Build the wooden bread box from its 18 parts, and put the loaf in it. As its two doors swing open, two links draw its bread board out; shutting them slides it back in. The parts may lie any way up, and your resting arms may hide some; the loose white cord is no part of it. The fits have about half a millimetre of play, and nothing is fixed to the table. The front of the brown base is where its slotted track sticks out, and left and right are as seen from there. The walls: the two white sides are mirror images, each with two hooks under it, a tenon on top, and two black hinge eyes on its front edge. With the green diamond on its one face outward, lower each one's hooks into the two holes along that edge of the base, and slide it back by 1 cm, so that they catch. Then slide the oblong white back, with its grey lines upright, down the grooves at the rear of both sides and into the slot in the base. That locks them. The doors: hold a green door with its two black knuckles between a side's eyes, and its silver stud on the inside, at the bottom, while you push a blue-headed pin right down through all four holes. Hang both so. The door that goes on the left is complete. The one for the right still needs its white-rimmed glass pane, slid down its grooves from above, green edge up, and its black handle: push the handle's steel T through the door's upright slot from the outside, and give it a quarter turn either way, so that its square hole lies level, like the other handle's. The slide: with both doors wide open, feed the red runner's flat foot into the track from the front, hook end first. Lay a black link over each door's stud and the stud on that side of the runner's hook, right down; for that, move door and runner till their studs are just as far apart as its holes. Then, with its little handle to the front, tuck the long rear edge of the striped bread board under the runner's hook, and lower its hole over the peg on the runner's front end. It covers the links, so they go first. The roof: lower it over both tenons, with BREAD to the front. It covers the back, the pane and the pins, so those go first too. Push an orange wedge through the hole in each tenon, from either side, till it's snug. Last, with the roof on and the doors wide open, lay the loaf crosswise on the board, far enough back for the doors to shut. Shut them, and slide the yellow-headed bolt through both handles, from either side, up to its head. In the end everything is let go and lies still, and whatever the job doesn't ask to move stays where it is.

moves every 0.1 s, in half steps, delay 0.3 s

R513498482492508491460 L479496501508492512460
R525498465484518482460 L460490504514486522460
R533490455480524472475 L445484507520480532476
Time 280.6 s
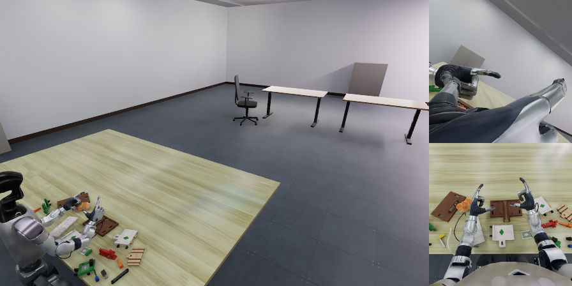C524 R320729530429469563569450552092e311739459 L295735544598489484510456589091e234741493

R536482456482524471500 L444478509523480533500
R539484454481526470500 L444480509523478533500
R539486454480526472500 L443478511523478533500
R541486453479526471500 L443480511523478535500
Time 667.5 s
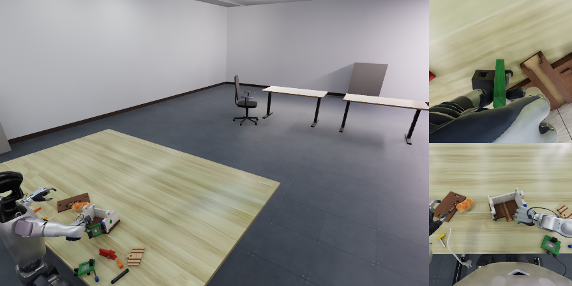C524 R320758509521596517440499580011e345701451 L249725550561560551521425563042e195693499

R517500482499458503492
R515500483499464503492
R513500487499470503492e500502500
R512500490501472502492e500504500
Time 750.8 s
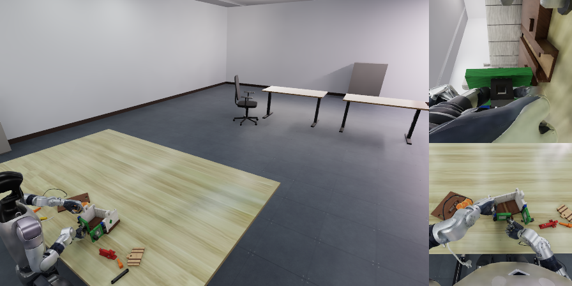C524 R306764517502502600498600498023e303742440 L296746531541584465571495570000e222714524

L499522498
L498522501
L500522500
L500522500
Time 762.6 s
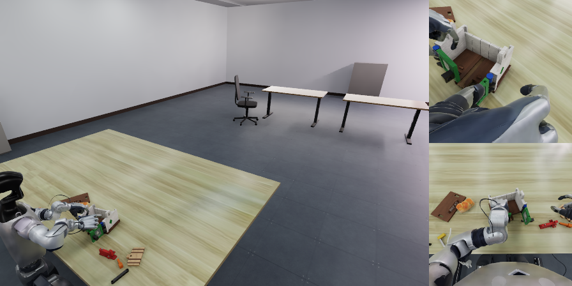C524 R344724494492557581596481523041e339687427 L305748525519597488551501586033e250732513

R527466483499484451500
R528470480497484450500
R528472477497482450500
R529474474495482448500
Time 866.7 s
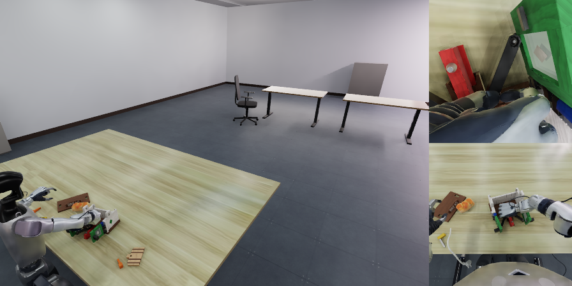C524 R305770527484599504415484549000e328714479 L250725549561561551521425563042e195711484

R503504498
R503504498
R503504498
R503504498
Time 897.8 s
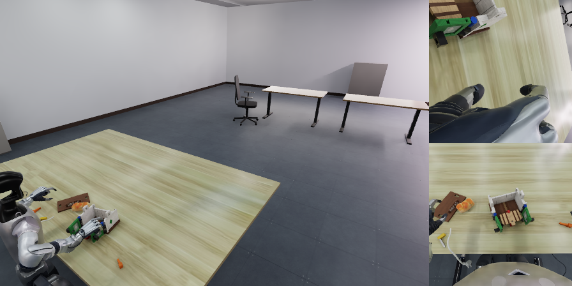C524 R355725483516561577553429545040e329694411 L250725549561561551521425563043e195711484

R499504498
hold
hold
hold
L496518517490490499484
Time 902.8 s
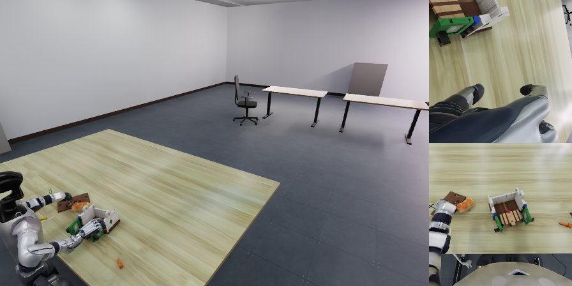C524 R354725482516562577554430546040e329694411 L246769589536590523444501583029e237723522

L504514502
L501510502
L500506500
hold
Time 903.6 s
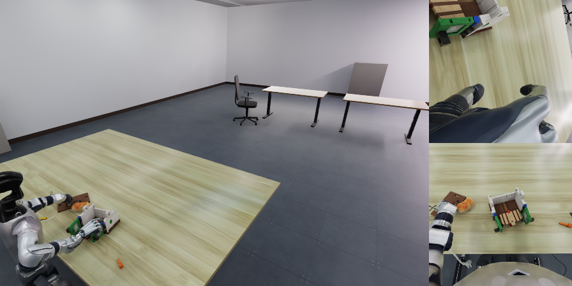C524 R354725482516562577554430546040e329694411 L246772589535590524444500583029e239723523

hold
L503500501499500498472
L503500501499500498472
L500502500499500498490
L500500500500500500490
L500500500500500500490
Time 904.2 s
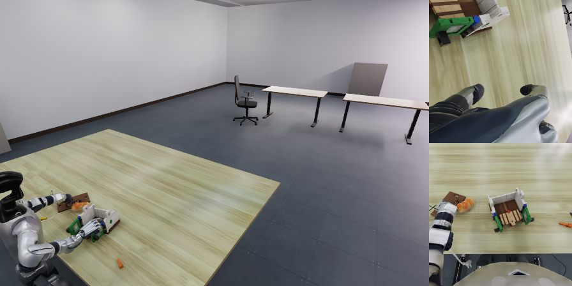C524 R354725482516562577554430546040e329694411 L246771589536590524443501582013e239723523

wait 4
L494478506
L490456514
L490434514
L491424513
L504422507506502501490
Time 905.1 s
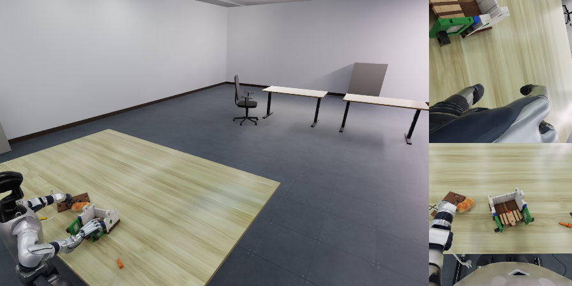C524 R354725482516562577554430546040e329694411 L246770590537590522443503582013e238722523

L510424501506504501490
L535428487505512504490
L555432479505518504490
L581432467505524504490
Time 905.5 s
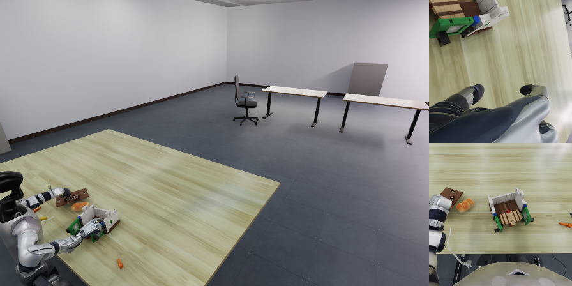C524 R354725482516562577554430546040e329694411 L246758590538590521445504583013e234720524

L590424466506526501490
L581428467508524502490
L569442467507520500490
L561450468506518501490
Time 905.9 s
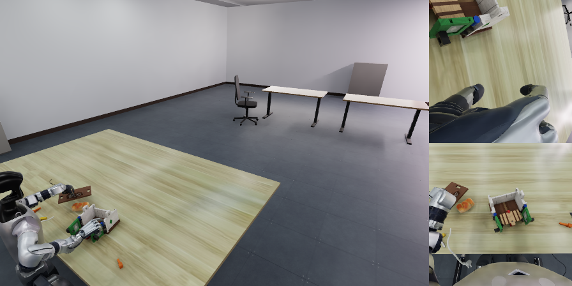C524 R354725482516562577554430546040e329694411 L257750585540590516455504589013e233718525

L561452468507518500490
L559454467507518500490
L560458464507518500490
L561462458506518498490
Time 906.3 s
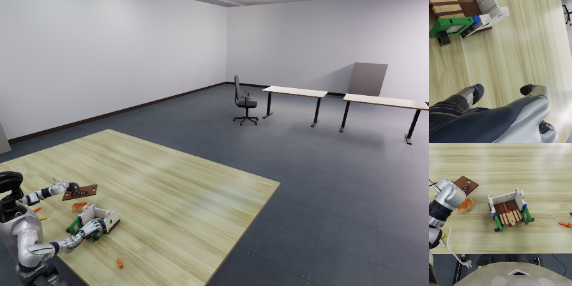C524 R354725482516562577554430546040e329694411 L271741578541590510469504595013e236714528

L561468454506520498490
L559466455508518497490
L556464457511518498490
L555468456511516498490
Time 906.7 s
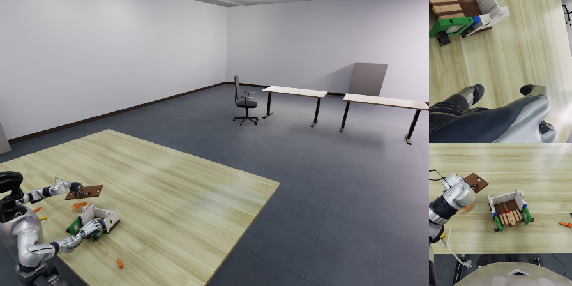C524 R354725482516562577554430546040e329694411 L282737570542591503482505598013e241712529

L552474455511516498490
L551480450510516496490
L548484448510518496490
L548488445510518496490
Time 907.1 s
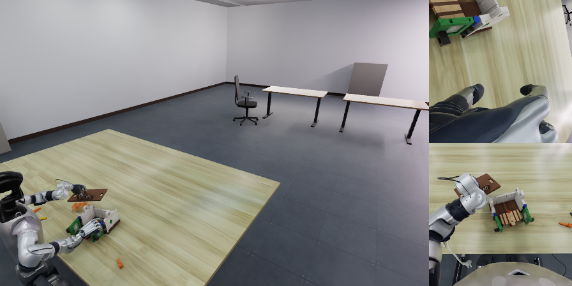C524 R354725482516562577554430546041e329694411 L293734560542591497495506600013e247715527

L547492444510518496490
L548494441508516495490
L541496445507514496490e541568426
L529494460505508497490e534566426
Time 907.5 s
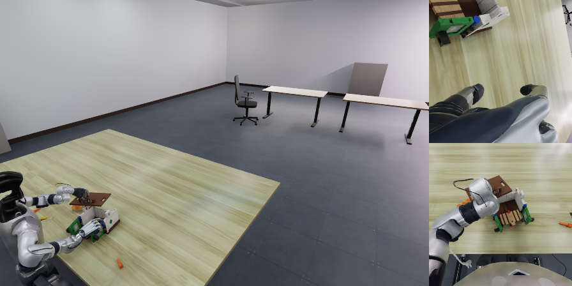C524 R354725482516562577554430546041e329694411 L301734548541591492509505600013e253718524

L518486476508504497490
L509482499513500499490
L518494476507506496490
L518498476505506497490e514518463
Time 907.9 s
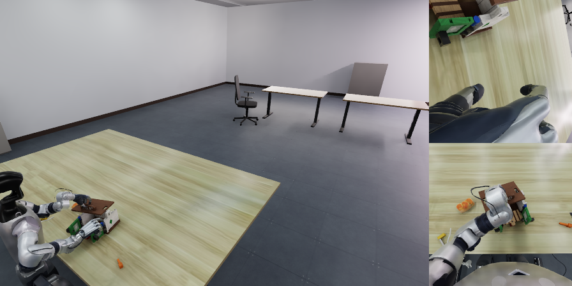C524 R354725482516562577554430546041e329694411 L308735538541591489519504598013e260727514

L514500481503504498490e514520463
L513494487505504497490
L508488497507500496490
L508494490505502497490
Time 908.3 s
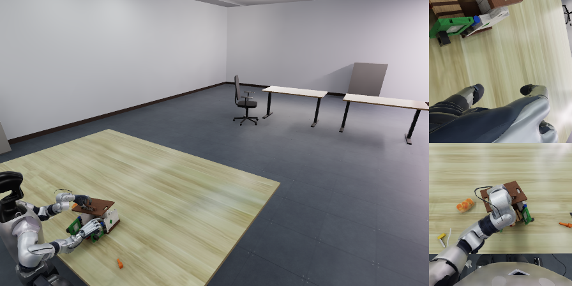C524 R354725482516562577554430546041e329694411 L312736532540590485525505597013e261728511

L510494486504502495490
L513496487504502495490
L508494495
L506494498
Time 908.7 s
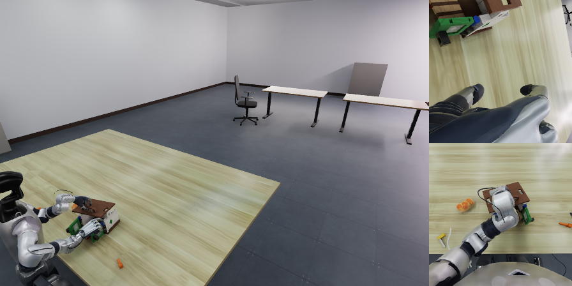C524 R354725482516562577554430546041e329694411 L312736531540591487526503597013e262729508

L503492501
L503492501
L504492502
L504492502
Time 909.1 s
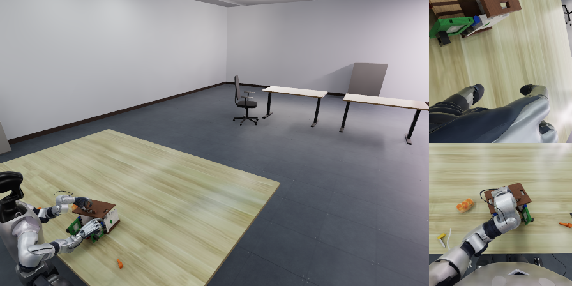C524 R354725482516562577554430546041e329694411 L313736530540591486527503596013e263729508

L502492503
L501496502
L501496502
L499496503
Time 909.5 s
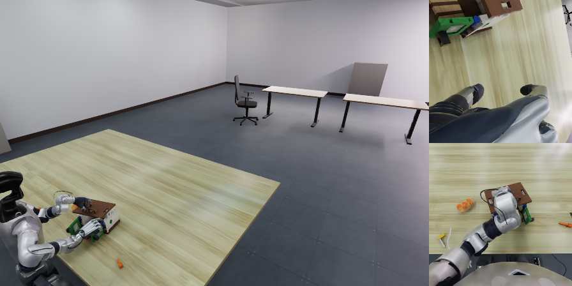C524 R354725482516562577554430546041e329694411 L314736530541590487527502596013e263729509

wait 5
L499494503506502501490
L500492504510504501490
L499492503508504502490
L500496500e499506491
Le501506490
hold
L499498506
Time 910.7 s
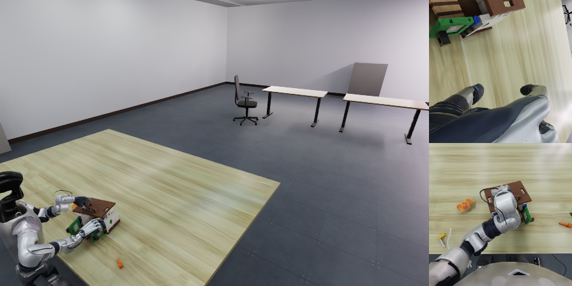C524 R354725482516562577554430546041e329694411 L314735531541591489528499596013e263729509

L501498502
hold
hold
hold
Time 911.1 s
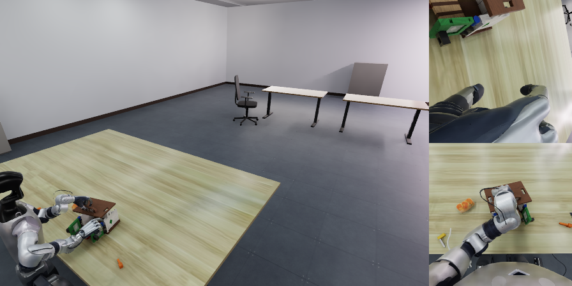C524 R354725482516562577554430546041e329694411 L314735530541591489529499596013e263729508

hold
R501500521498502515460
R504502543496504531460
R503504557494508542482
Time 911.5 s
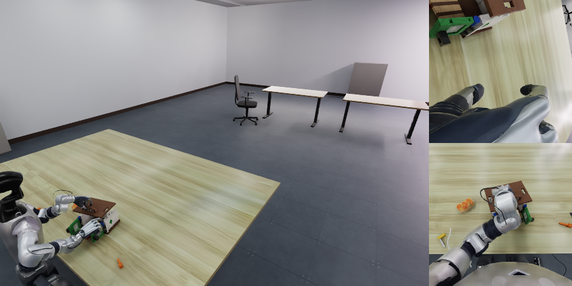C524 R354725482516562577554430546041e330694412 L314734530541591489529499596013e263729508

R504516554490510547500
R504524547487512551500
R504532543486512552500
R504540540483512551500
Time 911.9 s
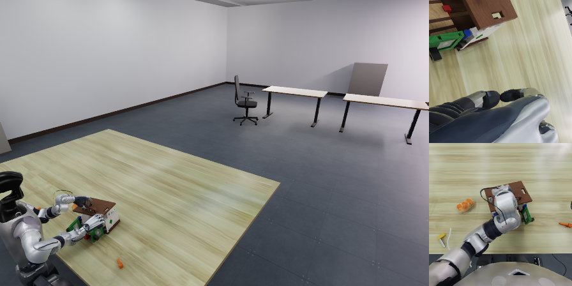C524 R355723491508563577563437545000e334695416 L314735530540591489529499596013e263729508

R504540540482510550500
R506540539482510547500
R506536539486510545500
R504534540488510544500
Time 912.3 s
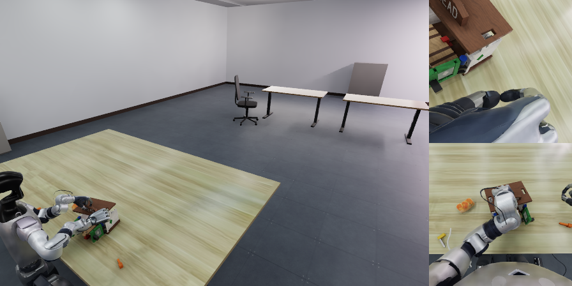C524 R355724501492565575580459544000e339700425 L314735530540591489529499596013e263729508

R503532538488510544500
R502534537490508544500
R500534538490508544500
R498534537492508543500
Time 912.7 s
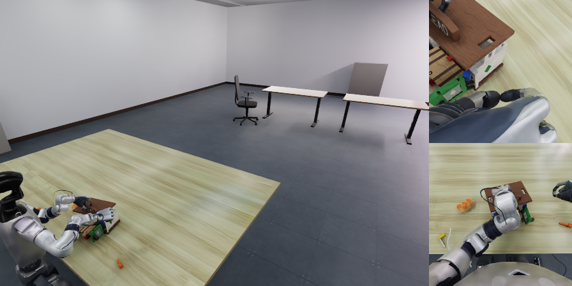C524 R355729510476566571590488542000e342708436 L314735530540591489529499596013e263729508

R498534537494508542500
R495538534494510542500
R494538535494508542500
R490540533494508542500
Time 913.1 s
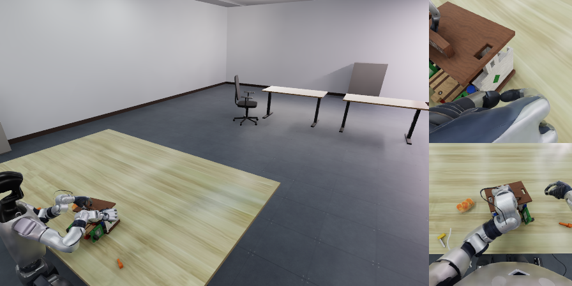C524 R354736517462561569591515538000e343712445 L314735530540591489529499596013e263729508

R491544530495508541500
R486546530495506541500
R487544532497506540500
R486546530497506540500
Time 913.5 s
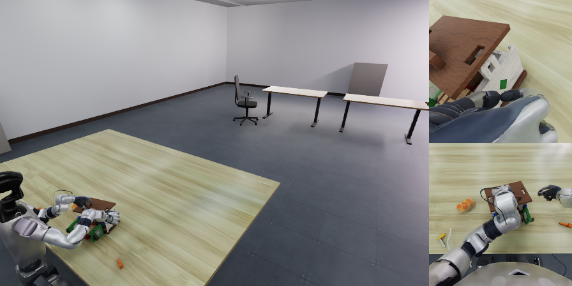C524 R352745522451553569586540531000e341716452 L314735530540591489529499596013e263729508

R485550529498506542500
R486548526497506540500
R486540523497506533500
R491532520499504524500
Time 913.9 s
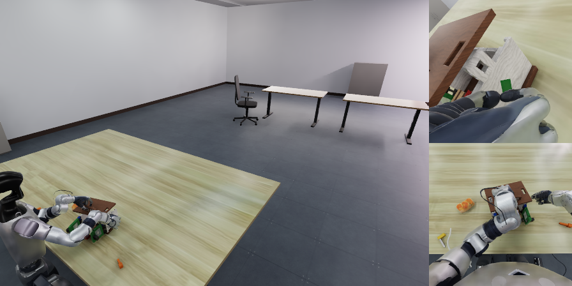C524 R349755526442541570574562526000e338719458 L314735530540591489529499596013e263729508

R495514515501500513500
R497510514501500509500
R495506515501500509500
R494508516501500509500
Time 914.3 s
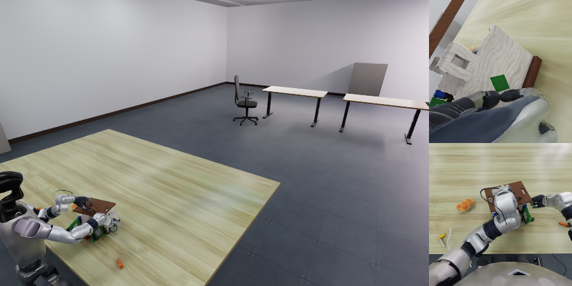C524 R346762528438532572562575521000e336720464 L314735530540591489529499596013e263729508

R497506514501500509500
R495506515502498506500
R495504515502498506500
R495504515502498506500
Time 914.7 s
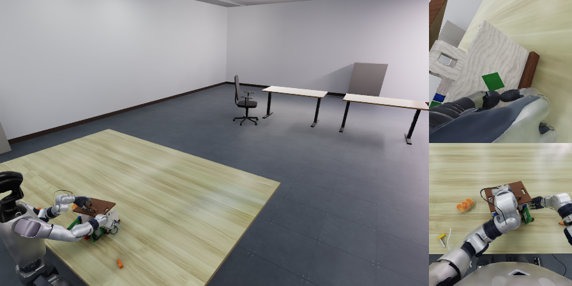C524 R346766529437528573558580519000e334720467 L314735530540591489529499596013e263729508

R499500513
R499496510
R501492509
R498488511
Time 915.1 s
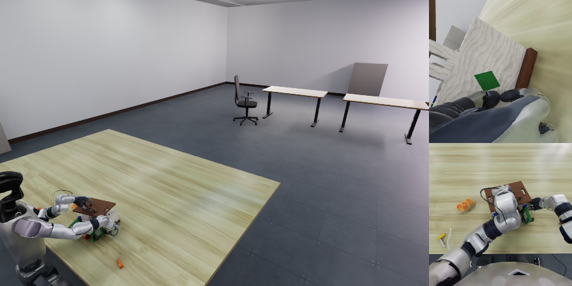C524 R345768530436525573553583518000e333719470 L314735530540591489529499596013e263729508

R498488511
R498488511
R499490510
R499492506
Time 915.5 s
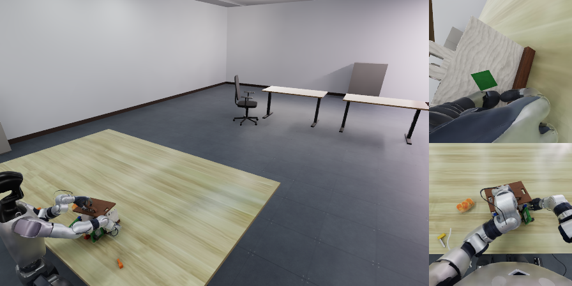C524 R345768530436525573553583518000e333719471 L314735530540591489529499596013e263729508

R499496503
hold
hold
hold
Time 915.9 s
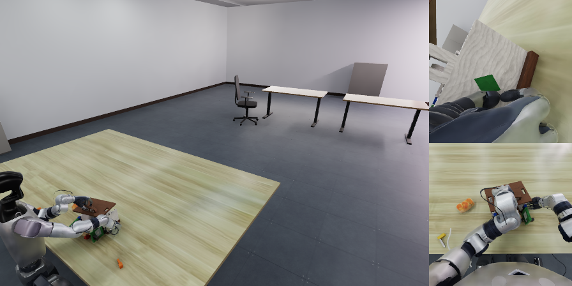C524 R345767531435525572554582520000e333719471 L314735530540591489529499596013e263729508

R496502500
R489500502
R483500504
R481496507
R483496506
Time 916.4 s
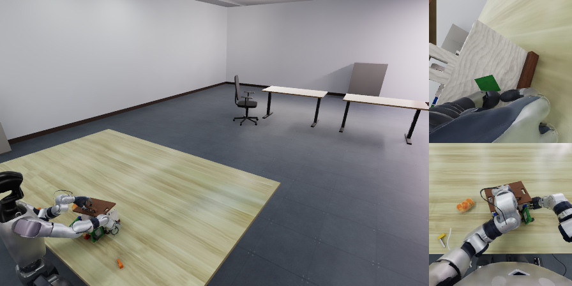C524 R344768531436526572555581519000e333719471 L314735530540591489529499596013e263729508

R483496506
R481496507
R481496507
R478496510
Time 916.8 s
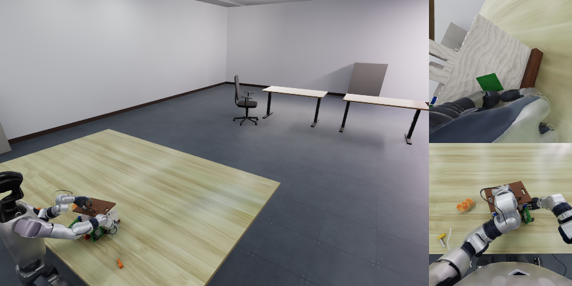C524 R342768531436527572555581519000e332720470 L314735530540591489529499596013e263729508

R473496510502498506500
R473496510503498508500
R477496508503498508500
R478496507504496507500
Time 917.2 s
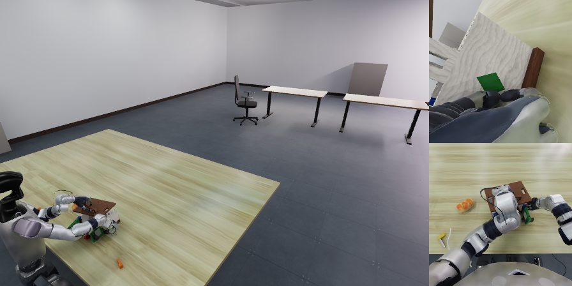C524 R341768532438529573557580517000e332721469 L314735530540591489529499596013e263729508

R478496507505496508500
R477496508504496510500
R477496508504496510500
R480496506503496508500
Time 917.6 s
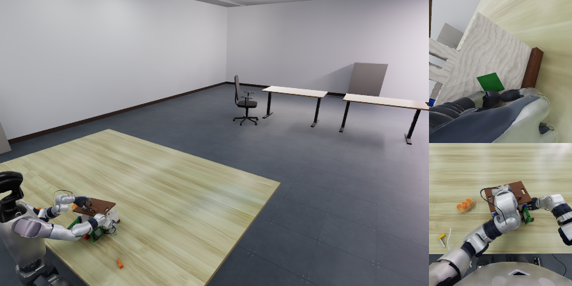C524 R341768532439529573558580517000e332721469 L314735530540591489529499596013e263729508

R483496506504496507500
R487496506
R493496504
hold
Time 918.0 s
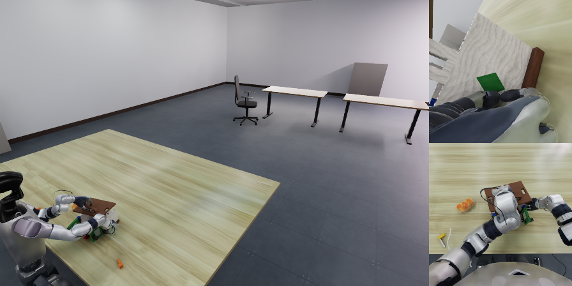C524 R340767532437527573556581517000e332722469 L314735530540591489529499596013e263729508

hold
hold
R504498502
R504498502
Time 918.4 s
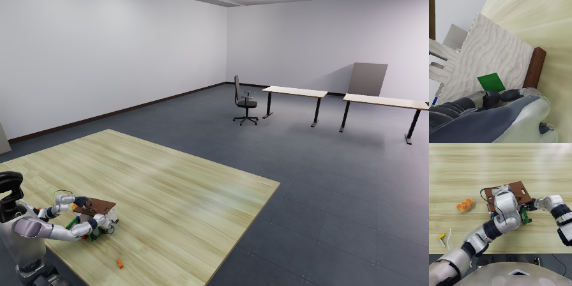C524 R338767532436526572554582519000e332722469 L314735530540591489529499596013e263729508

hold
hold
hold
hold
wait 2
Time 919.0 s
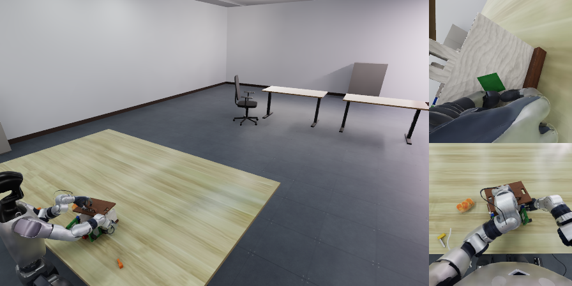C524 R338767532436525572554582519000e332722469 L314735530540591489529499596013e263729508

hold
R521498492
R536496482
R548486464499500491540
R562484441494502483540
R563466429494500468531
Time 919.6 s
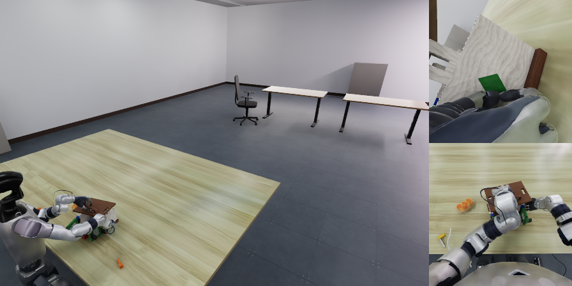C524 R338766533435523572552583521000e332722468 L314735530540591489529499596013e263729508

R554452428499498461510
R549440428503496456505
R548438431504496455500
R550438433503498453500
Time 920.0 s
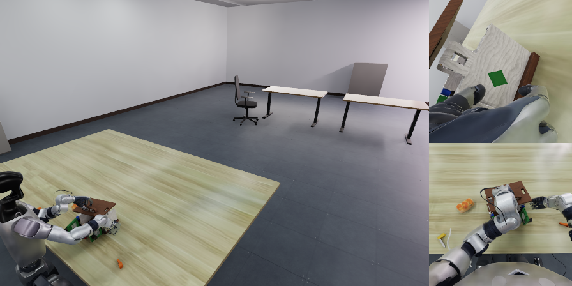C524 R347761525436529571560576523038e337720460 L314735530540591489529499596013e263729508

R550440433503498453500
R547442437505498452500
R548442438505498452500
R543444441505498449500
